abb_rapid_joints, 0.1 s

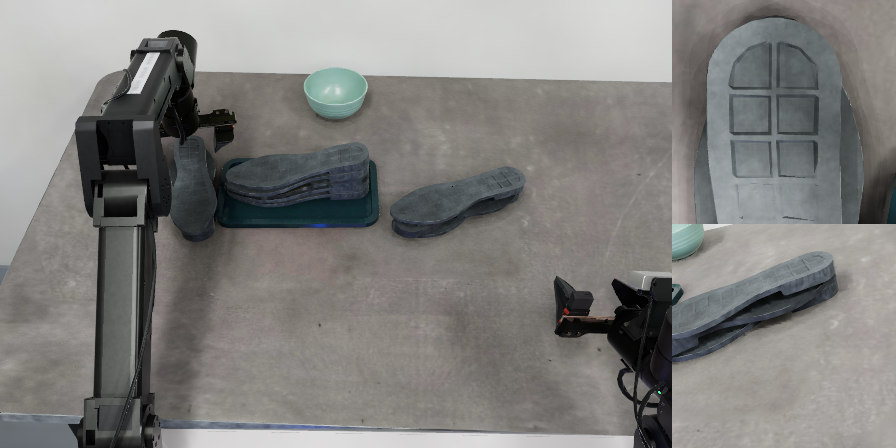R joints 5 0 0 -12 -12 15, 235 -255 116, 93 26 -26, 19 -94 -29, 88. L joints 2 144 135 -60 -3 -10, 569 333 54, 33 7 -94, 20 -98 0, 86. Camera -318 63 822, 68 1 -73, 2 -100 0
T_ROB_R: MoveAbsJ [5.2,0.0,0.0,-11.7,-12.0,15.1], vmax, fine, tool0;
T_ROB_R: g_MoveTo 87.6;
T_ROB_L: MoveAbsJ [1.5,144.2,135.3,-59.8,-2.5,-9.8], vmax, fine, tool0;
T_ROB_L: g_MoveTo 86.0;

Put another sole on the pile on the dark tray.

T_ROB_L: MoveAbsJ [1.7,145.7,135.7,-58.5,-2.4,-9.7], vmax, fine, tool0;
T_ROB_L: g_MoveTo 87.2;
